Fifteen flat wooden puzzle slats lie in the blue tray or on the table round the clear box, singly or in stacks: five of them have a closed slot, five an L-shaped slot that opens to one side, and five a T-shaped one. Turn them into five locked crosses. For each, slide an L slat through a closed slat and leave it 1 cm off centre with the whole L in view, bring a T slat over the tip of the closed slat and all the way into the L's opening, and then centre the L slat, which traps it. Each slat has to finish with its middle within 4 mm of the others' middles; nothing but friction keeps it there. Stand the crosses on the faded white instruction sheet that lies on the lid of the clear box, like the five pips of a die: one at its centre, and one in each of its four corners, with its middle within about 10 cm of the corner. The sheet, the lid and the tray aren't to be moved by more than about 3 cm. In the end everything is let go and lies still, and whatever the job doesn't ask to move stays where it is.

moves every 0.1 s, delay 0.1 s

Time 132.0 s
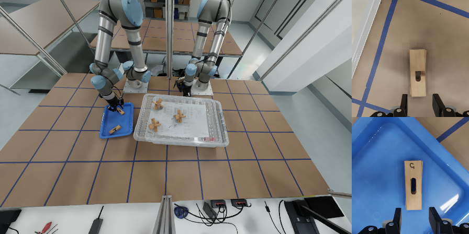C560 R391684371500600500559500581043 L537684414500600500464500593038

L500503501
hold
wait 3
R500504500 L500506500
R500508500 L501512500500499500500
R500517500500499500500 L501522500
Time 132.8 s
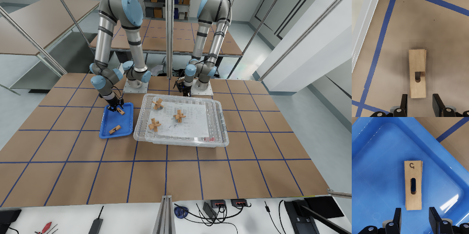C560 R391684371500600500559500581043 L537685414500600500464500593038

R500525500 L501531500500498500500
R500528500 L501530499
R500527500500498500500 L501528499
R500523500 L501520500
R500519500 L501514500
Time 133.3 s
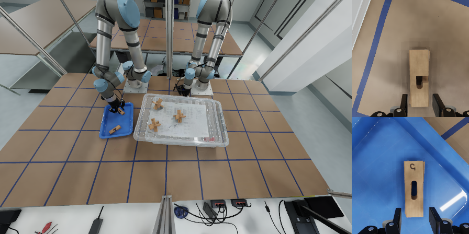C560 R391691371500600500559500581043 L537693414500600500463500593038

R500513500 L500509500
R500509499 L500505500
R500506499500500500492 L500503500
R500504499500500500492
R500502500500500500460 L500501500500499500461
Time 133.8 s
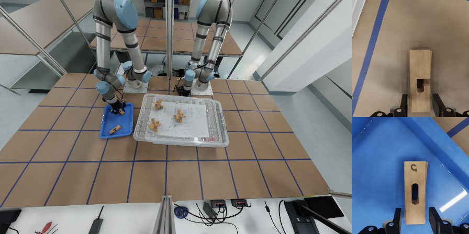C560 R391695371500600500558500582043 L537696414500600500463500593038

R500501500500500500460 L500501500500499500461
R500501500500500500463 L500500499500500500461
R500500500500500500465
R500500499500500500471 L500500500500500500471
R500500499500500500471 L500500500500500500471
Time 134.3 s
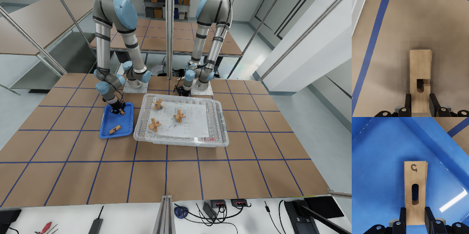C560 R391695371500600500558500582029 L537696414500600500462500593028

R500500500500500500471 L500500500500500500471
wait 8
R500496500 L500496500
R500492500 L500492500
R501479499 L500476499
R501467498 L500462498
R507446494501499498490 L498437497500497500490
R513429492503498495490 L497416496500494500490
R523417488505497492490 L495400494500491500490
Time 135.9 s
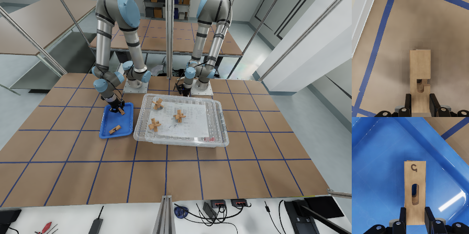C560 R392688371501600501558499582029 L537688414500600500462500592028

R532409485507496489490 L492390493500488500490
R544405480510494485490 L488386489499485500490
R553403477513493483490 L484384485499484500490
R561407475515493481490 L478386478499482500490
R566410473517493481490 L473388473500481500490
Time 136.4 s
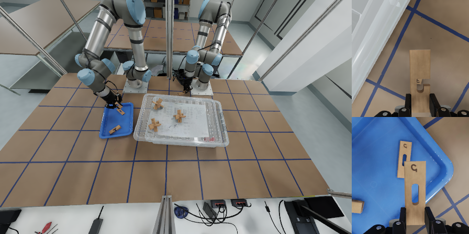C560 R402662366513599510553485584029 L534656411500600500450500587028

R572414472520494481490 L464395464500481500490
R576416471522494480490 L457402456500481500490
R582419471524494481490 L446414444500481500490
R585421471525495481490 L437424435500482500490
R587426472526495483490 L434442432500484500490
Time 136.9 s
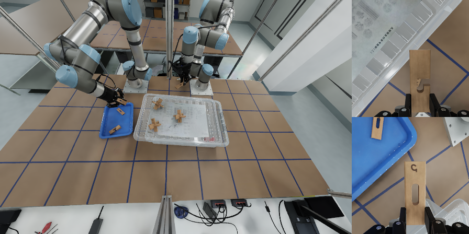C560 R423636357531590531541458581029 L523625399500600500434500575028

R588430474526496485490 L433456431500487500490
R591433476527496487490 L444472443500490500490
R595436478528497489490 L455483454500493500490
R597442483527497491490 L470491470500496500490
R599447487526498493490 L482495482
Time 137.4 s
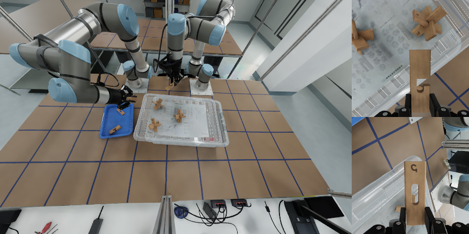C560 R450614349542572556529431567029 L505613380500600500425500566028

R602457498524498495490 L490497490
R604466507523498496490 L495498495
R596479518519498498490 L498499498
R587490526516499499490
R567499528512499499490
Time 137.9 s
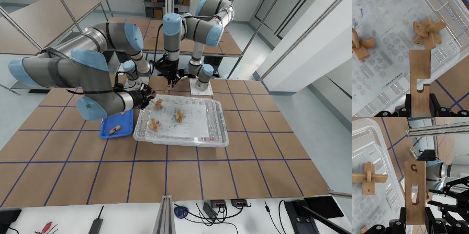C560 R480602349544553572523415548029 L502612377500600500424500565028

R551504527508500500490
R532505520505500500490
R519504513
R510502508
R505500504
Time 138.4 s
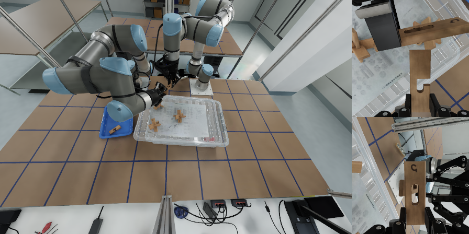C560 R494603356544547577523411540029 L502612377500600500424500565028

R503500502
R502499501
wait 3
R501502501
R501504501
R501510501
R502515501
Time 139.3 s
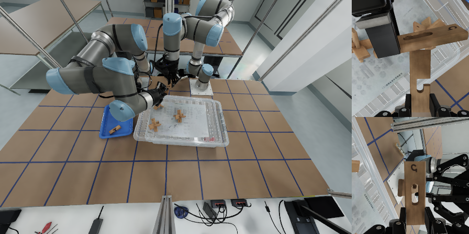C560 R496603356544546577523411540029 L502612377500600500424500565028

R502516501
R502515501499500499490
R502513501
R502512502
R502510503
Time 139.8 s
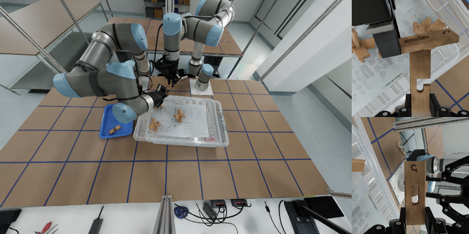C560 R496608357544547577523411541029 L502612377500600500424500565028

R502508504
R501507503
R500506502
R499505501
R498505501
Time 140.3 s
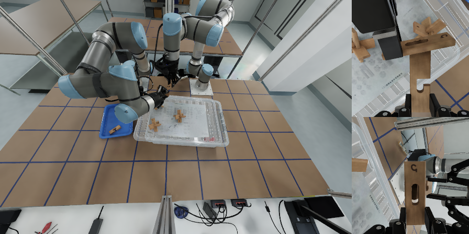C560 R496610358544547576522412541029 L502612377500600500424500565028

R497504501503502498490
R497504500506503497490
R497504500512506493490
R497503500516507490490
R497504500520509487490
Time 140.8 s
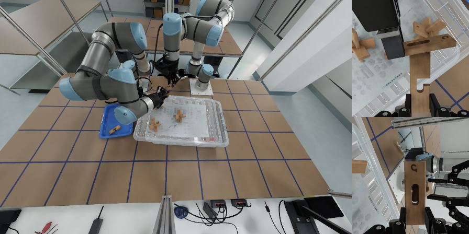C560 R496611358547542577521409537029 L502612377500600500424500565028

R498503500522510485490
R499502500523511484490
R500501500523511484490
R501500500520510486490
R502499500517508487490
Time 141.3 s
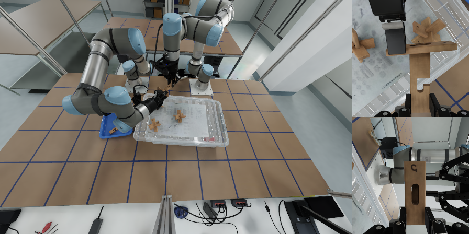C560 R496611358560516579509401514029 L502612377500600500424500565028

R502499500512506491490
R502499500509505493490
R502499500505503496490
R501499500503502498490
hold
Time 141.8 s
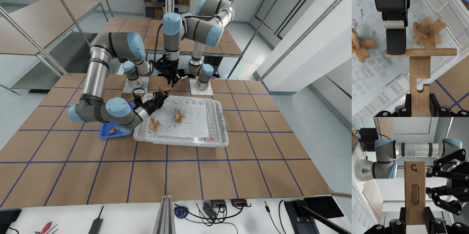C560 R496611359565501576500400501029 L502612377500600500424500565028

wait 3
R500501500
R501501502
R504501505
R507501508
R510500512
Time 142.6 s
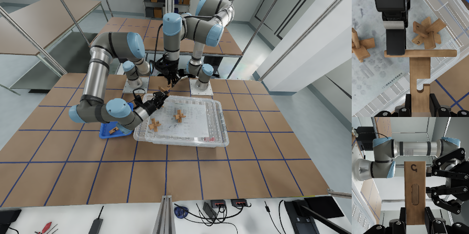C560 R497611359566500575499400500029 L502612377500600500424500565028

R513499514
R513499515
R513500515
R511500513
R509500511
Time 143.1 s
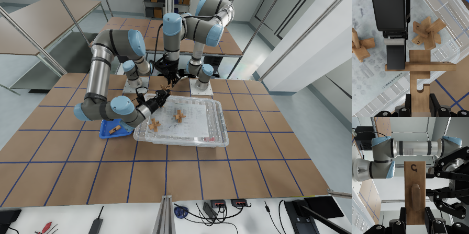C560 R500611363566499575499400500029 L502612377500600500424500565028

R507500507500500500514
R504500505500500500514
R503500503500500500514
R502500502499500500514
R501499501499499499512
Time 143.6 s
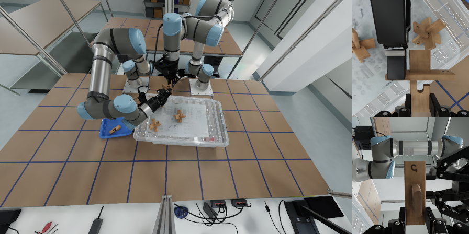C560 R502611365566499575499400499037 L502612377500600500424500565028

hold
hold
hold
hold
hold
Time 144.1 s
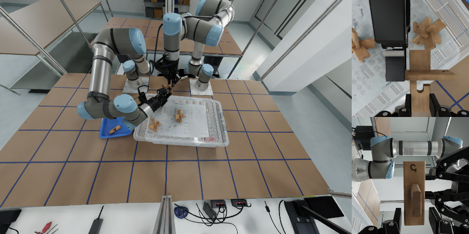C560 R502611365566499575499400500043 L502612377500600500424500565028

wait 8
R499500497
R498500494
R493500485
R488500476
R476502466500500502500
R465503458500500504500
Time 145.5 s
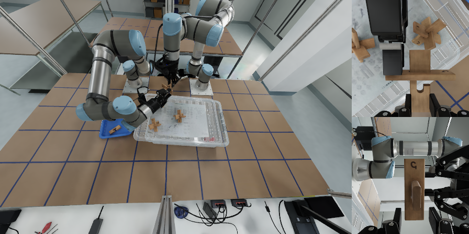C560 R501611362565499576499400500043 L502612377500600500424500565028

R446507451499499510500
R430511447497499514500
R415517448496499522500
R404522450494500528500
R397528455493502535500
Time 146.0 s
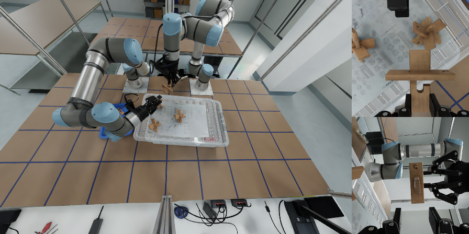C560 R484613348564508576510401502043 L502612377500600500424500565028

R393532460492505540500
R393536465491509544500
R395537470490513547500
R395541474490519551500
R394545476489524553500
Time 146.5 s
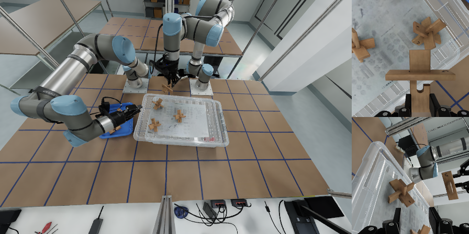C560 R453623336558540571550414508043 L502612377500600500424500565028

R393549478488531555500
R393553480486537556500
R394557482485542554500
R396561485484546553500
R400567487483550549500
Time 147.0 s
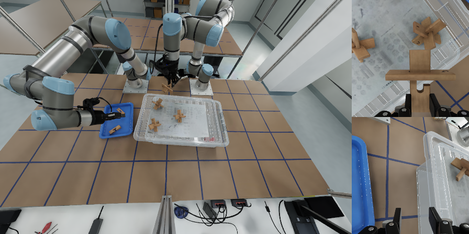C560 R422639330543578546589455494043 L502612377500600500424500565028

R404571489482552546500
R414576492481550540500
R422579494482548535500
R436581496483541529500
R447581498485536523500
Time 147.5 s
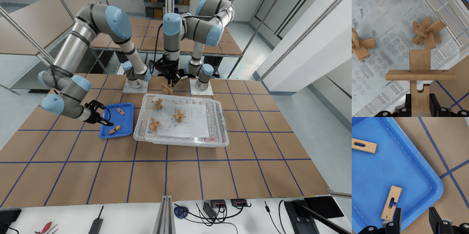C560 R394662326516598514587493451043 L502612377500600500424500565028

R462569499489526516500
R474557500492518511500
R485539501496511506500
R491524501498506504500
R495513501499503502500
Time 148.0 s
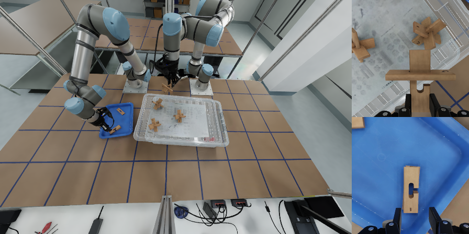C560 R383681325501600501572500430043 L502612377500600500424500565028

R497506501
R498503500
hold
hold
hold
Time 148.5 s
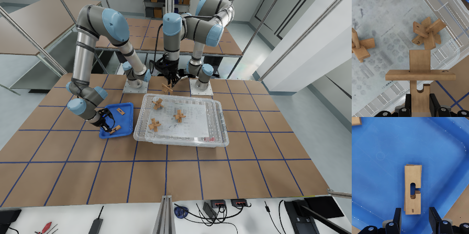C560 R383684325500600500571500429043 L502612377500600500424500565028

R499505500
R499509500
R499518500
R499526500
R499528500
R500528500
R500523500
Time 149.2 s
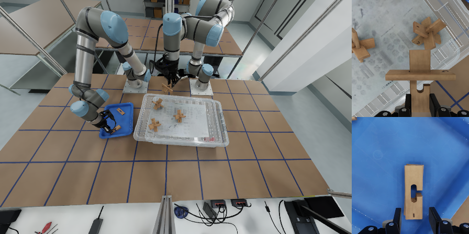C560 R382689325500600500571500429043 L502612377500600500424500565028

R500519500
R500513500
R500509500
R500506500500500500493
R500504500500500500493
